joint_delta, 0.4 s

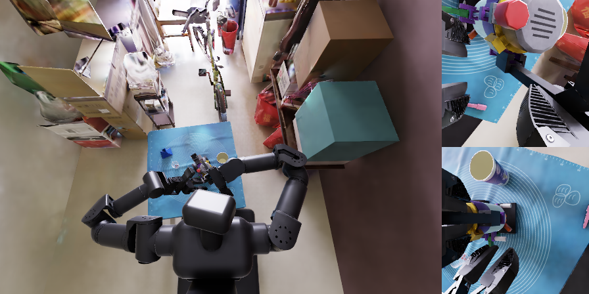R joints -84 -31 93 -127 34 -25 80, 297 27 291, 24 16 -96, -55 83 0, 16. L joints -15 66 -42 -136 72 51 2, 256 79 189, 13 -63 -77, -79 -53 30, 34. Camera 74 -34 1341, 35 0 -94, -2 -100 -1

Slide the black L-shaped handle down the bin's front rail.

R518503517512532500485484 L500501499501500502499501
